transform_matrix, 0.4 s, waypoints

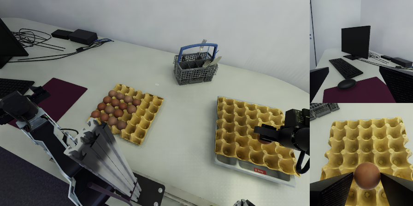R 275 -354 176, 49 3 -87, 5 -100 -1, 45. L 89 539 225, 34 94 -2, 94 -34 2, 88. Camera -61 -66 627, 58 22 -79, 35 -94 0
right matrix: 0.868 0.046 0.494 0.275 0.035 -0.999 0.031 -0.354 0.495 -0.010 -0.869 0.176; gripper: 0.045
left matrix: -0.016 0.940 0.340 0.089 0.024 -0.339 0.940 0.539 1.000 0.023 -0.017 0.225; gripper: 0.088

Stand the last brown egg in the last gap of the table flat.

right matrix: 0.756 0.499 0.424 0.360 0.429 -0.867 0.254 -0.222 0.495 -0.010 -0.869 0.190; gripper: 0.040
left matrix: -0.015 0.940 0.340 0.089 0.022 -0.339 0.940 0.539 1.000 0.022 -0.016 0.225
